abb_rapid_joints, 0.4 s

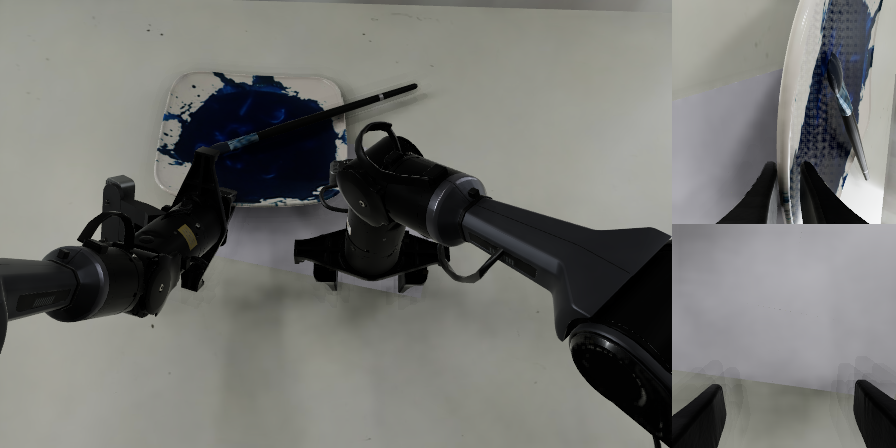R joints 35 122 -87 0 59 44, 308 -21 25, 0 1 -100, -2 -100 -1, 70. L joints -24 107 -39 -8 -25 -91, 394 151 53, 74 -22 -63, 60 -18 78, 11. Camera 1 13 723, 48 1 -88, 1 -100 0
T_ROB_R: MoveAbsJ [34.5,121.8,-87.3,0.5,59.3,43.5], vmax, fine, tool0;
T_ROB_R: g_MoveTo 70.3;
T_ROB_L: MoveAbsJ [-23.6,107.0,-38.7,-8.2,-24.6,-90.9], vmax, fine, tool0;
T_ROB_L: g_MoveTo 10.6;

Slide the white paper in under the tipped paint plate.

T_ROB_R: MoveAbsJ [32.3,118.7,-84.9,0.6,60.2,46.4], vmax, fine, tool0;
T_ROB_R: g_MoveTo 69.5;
T_ROB_L: g_MoveTo 2.7;
